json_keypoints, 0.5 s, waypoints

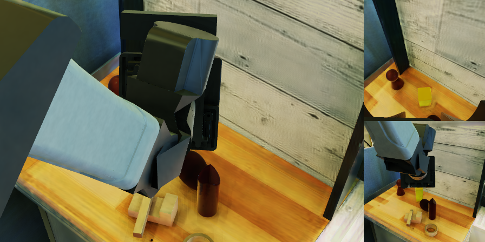R 376 130 100, 69 48 -54, 57 -82 -1, 56. Camera 28 -160 627, 51 41 -76, 62 -78 0
{"arm": {"points": [292.9, 72.4, 165.0, 354.4, 161.3, 100.5, 397.4, 98.8, 99.9]}}

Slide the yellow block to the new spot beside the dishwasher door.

{"arm": {"points": [308.3, 73.3, 145.8, 365.6, 164.7, 80.9, 411.6, 103.9, 80.8]}}
